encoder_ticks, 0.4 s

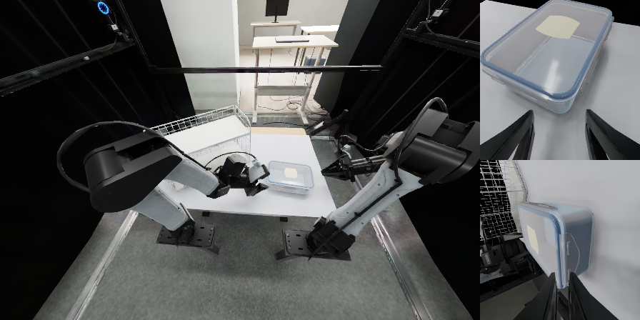R joints -43 120 78 -91 -42 -52, 252 -310 91, 9 84 -54, -10 -53 -84, 14. L joints -43 89 20 35 22 14, 211 -54 57, 31 -80 -52, -93 -36 0, 50. Camera -90 7 570, 63 7 -77, 8 -100 -3
1558,3416,2935,1015,1567,1456,14,1558,3056,2270,2449,2295,2203,50

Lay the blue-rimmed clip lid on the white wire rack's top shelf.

1547,3418,2933,1002,1571,1418,14,1558,3056,2270,2449,2295,2203,50
